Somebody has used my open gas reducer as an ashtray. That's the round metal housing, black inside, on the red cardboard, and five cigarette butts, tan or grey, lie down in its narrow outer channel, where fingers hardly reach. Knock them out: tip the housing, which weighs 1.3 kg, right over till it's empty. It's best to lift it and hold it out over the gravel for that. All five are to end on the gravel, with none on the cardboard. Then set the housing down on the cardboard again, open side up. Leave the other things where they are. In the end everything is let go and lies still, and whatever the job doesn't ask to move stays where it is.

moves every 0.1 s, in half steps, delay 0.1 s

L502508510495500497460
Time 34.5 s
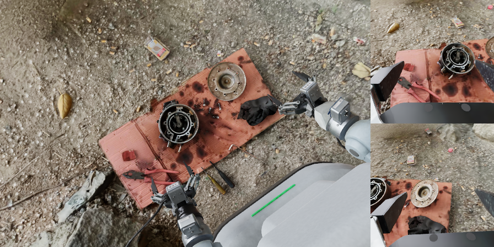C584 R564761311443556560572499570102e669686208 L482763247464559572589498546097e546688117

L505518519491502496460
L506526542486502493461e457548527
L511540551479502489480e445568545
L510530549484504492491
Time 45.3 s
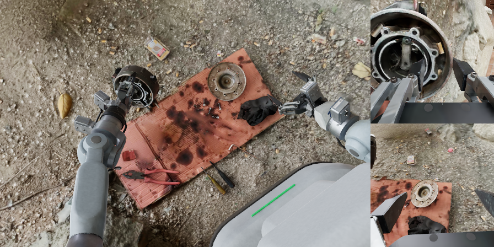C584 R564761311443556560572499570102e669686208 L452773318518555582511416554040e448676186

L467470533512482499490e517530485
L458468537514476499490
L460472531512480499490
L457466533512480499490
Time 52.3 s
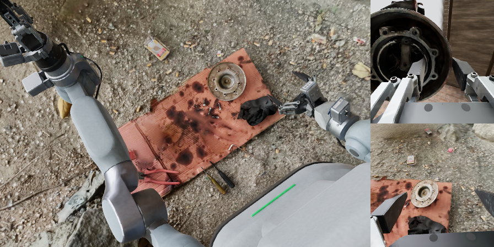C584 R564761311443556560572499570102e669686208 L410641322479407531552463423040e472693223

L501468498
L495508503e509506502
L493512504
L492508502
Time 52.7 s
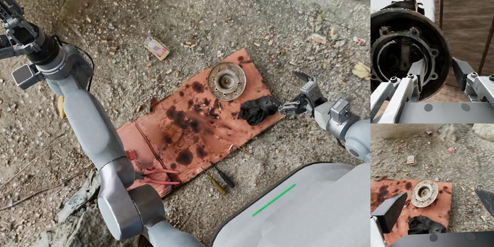C584 R564761311443556560572499570102e669686208 L411636322481406528553466422040e472691224

L494506501
L499504502
hold
hold
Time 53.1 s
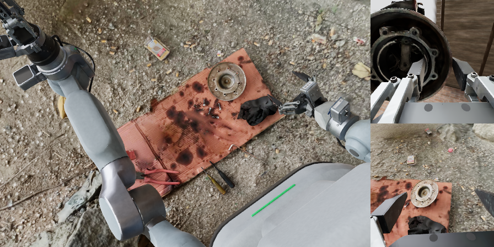C584 R564761311443556560572499570102e669686208 L411637322481406529553465423040e472692224

hold
hold
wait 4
L499512502
L497524505497500497490
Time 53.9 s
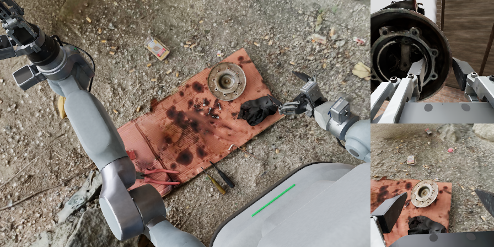C584 R564761311443556560572499570102e669686208 L411638322480406529553465423040e473692224

L494550508492500494490
L494568508490500492490
L493560506490498494490
L493560506490498494490
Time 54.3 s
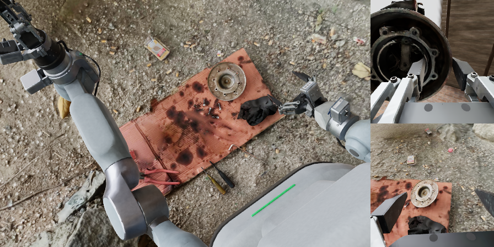C584 R564761311443556560572499570102e669686208 L410649324476409535551458425040e474694224

L492564508490500494490
L492578510487500491490
L496560507490500494490
L495556505490500494490
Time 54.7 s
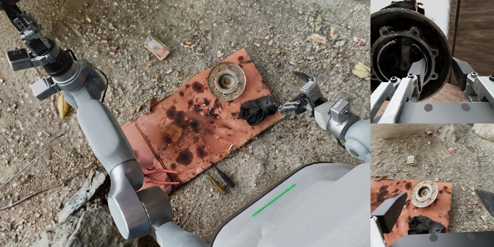C584 R564761311443556560572499570102e669686208 L408661326472413541549450428040e476696223

L495560505490500492490
L494574508487500491490
L496558507490500494490
L495554505490498494490
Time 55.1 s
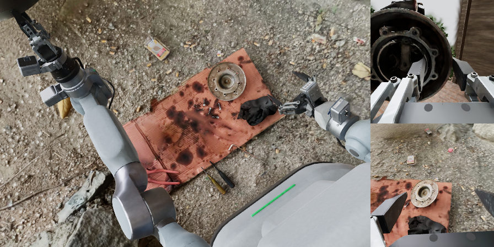C584 R564761311443556560572499570102e669686208 L407674327467418548546442433040e478698223

L495560505488498493490
L496576509485500489490
L497558505488500493490
L497552505490500492490
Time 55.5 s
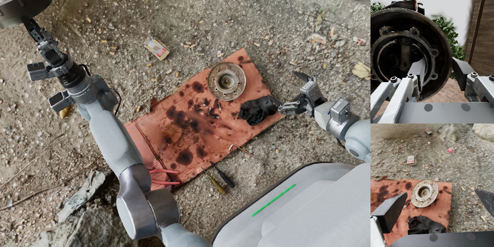C584 R564761311443556560572499570102e669686208 L407686329462425555542433438040e480700221

L495556505487500491490
L496574507483500488490e516522482
L499556502488500493490
L496546499490498492490
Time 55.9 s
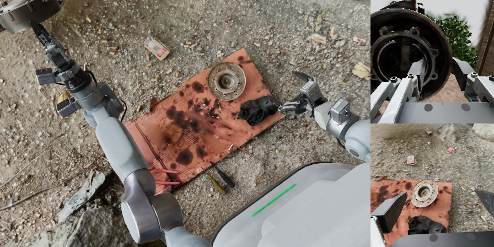C584 R564761311443556560572499570102e669686208 L406699331458434562537425446040e482703219

L495550503487498489490
L499568504482500486490
L500544500490500492490
L502536501490500492490
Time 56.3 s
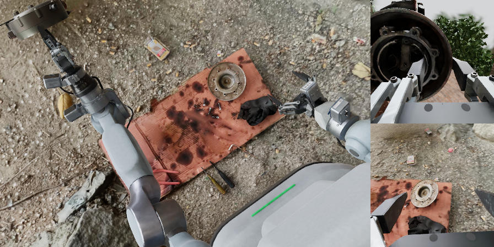C584 R564761311443556560572499570102e669686208 L405711332453445569531416455040e484706214

L502544510484498487490
L506550507483498488490
L510552508482500486490
L511548512480500484490
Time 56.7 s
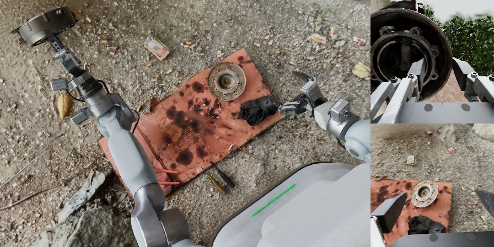C584 R564761311443556560572499570102e669686208 L406725334446464576521407470040e486710208

L513526509487500491490
L517528510485504491490
L516540515476506487490e486502460
L523552511471510484490e482500451
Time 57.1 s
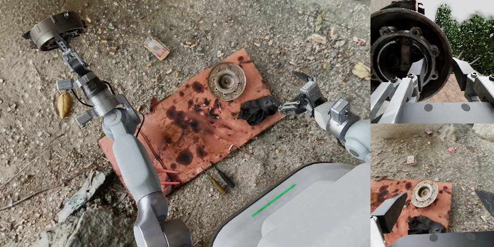C584 R564761311443556560572499570102e669686208 L407734336444479580512402483040e486711202

L529548509472512486490
L532534511476514487490
L532528511478516487490
L531528507476518485490
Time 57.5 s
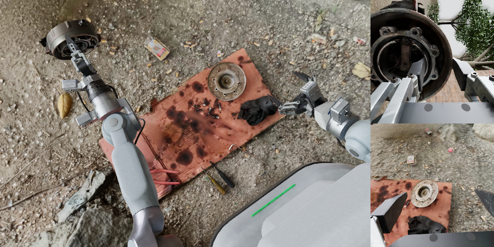C584 R564761311443556560572499570102e669686208 L413746338452504587499400504040e482711194

L532530504476518485490
L535528501476520487490
L538528503479522489490
L544524493482524492490
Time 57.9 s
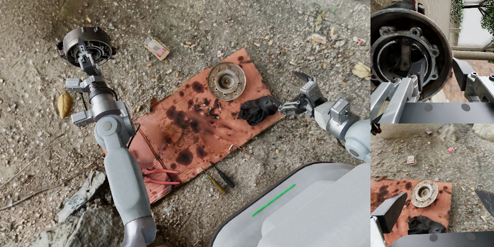C584 R564761311443556560572499570102e669686208 L421756337467527590491404525040e477708188

L548518484482526494490
L554518476484528496490
L557520471487528497490
L540512480493520498490
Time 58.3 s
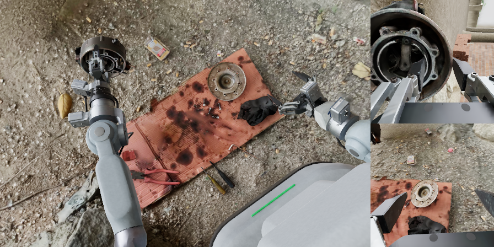C584 R564761311443556560572499570102e669686208 L433762332488540591495408540040e472705183

L539514476494518500490e497498480
L546516470492524500490e497496478
L538514472491520498490
L534514471491518498490
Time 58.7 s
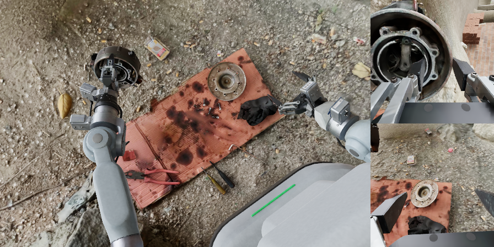C584 R564761311443556560572499570102e669686208 L441766327500546589501411546040e471703179

L544516469491524498490
L540514478493520498490
L535516477492520500490
L540514469492524500490
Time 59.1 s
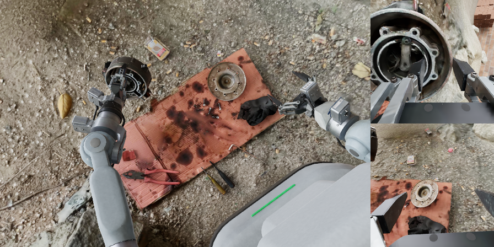C584 R564761311443556560572499570102e669686208 L452770320517553583510415552040e468701177

L527512477494518500490
L531516474492518500490e473476500
L539516468492526500490e466468504
L529510476496520499490
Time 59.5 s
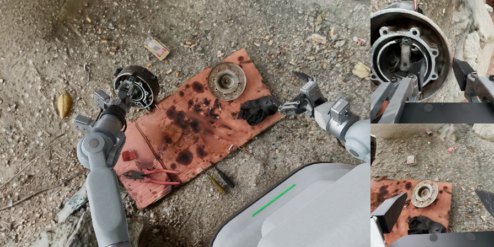C584 R564761311443556560572499570102e669686208 L460775313530559575520419555040e464697177

L532514478494518500490
L539516468492524502490
L531512476496518501490e473470507
L531516474497518503490e469466508
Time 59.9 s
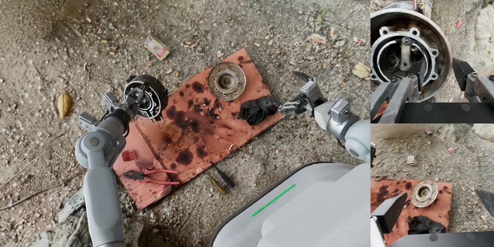C584 R564761311443556560572499570102e669686208 L468778307539563567530422555040e460693178

L537518466496524507490
L530516472497520505490
L536516470500520506490
L537516468501526512490e477472506
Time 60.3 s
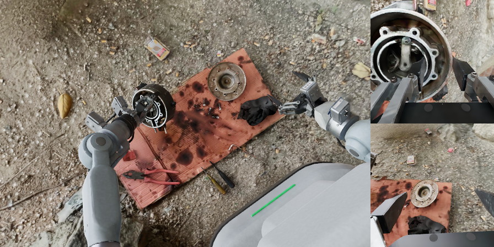C584 R564761311443556560572499570102e669686208 L475783300546567558545426550040e456689179

L542518461499530513490e473466509
L543520458499530513490
L538518464501528514490
L538518464500526515490
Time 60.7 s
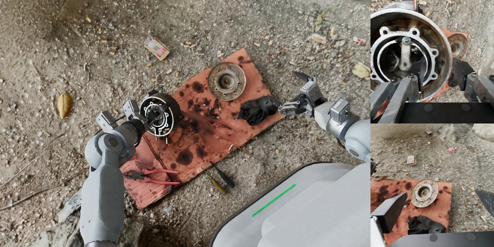C584 R564761311443556560572499570102e669686208 L483787292549573547563433538040e453684181

L537518468498524515490e479470516
L536518470498524515490e477466522
L533524473494522518490
L530532478493516520490
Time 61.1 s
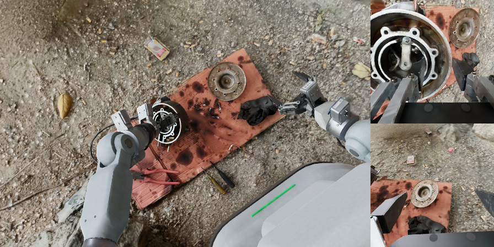C584 R564761311443556560572499570102e669686208 L490792285546581536577444529040e451681184

L529536493491506523490
L530536505489500523490e500500543
L529536509487496524490e501498553
L523536509488496526490
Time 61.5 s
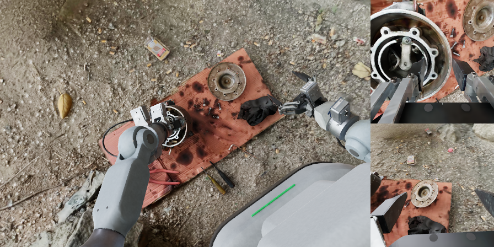C584 R564761311443556560572499570102e669686208 L495800286530591529586461532040e452683190

L515532511490494525490
L516530506488494526490
L519530501487496524490e520514557
L519528501487496524490e521510561
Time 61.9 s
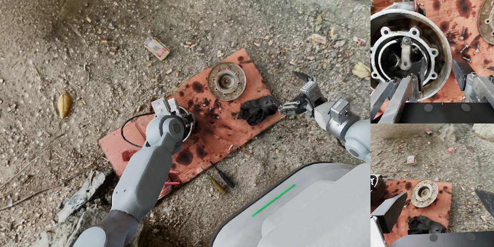C584 R564761311443556560572499570102e669686208 L498804288515596523590477537040e456686199

L507526502487496524490
L497524505489494523490
L494520500494494516490
L497520495493496512490
